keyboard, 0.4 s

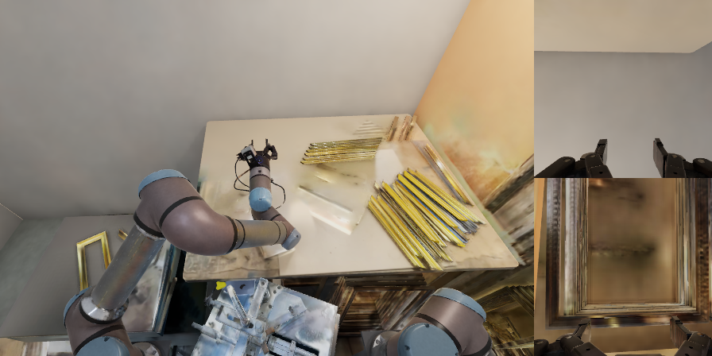R 608 1276 207, -9 11 99, -100 0 -9, 88. L -45 680 793, -3 0 100, -100 0 -3, 54. Camera 940, -1 75 66, 100 2 0

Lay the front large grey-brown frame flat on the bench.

R> d71 f57 w47 e2
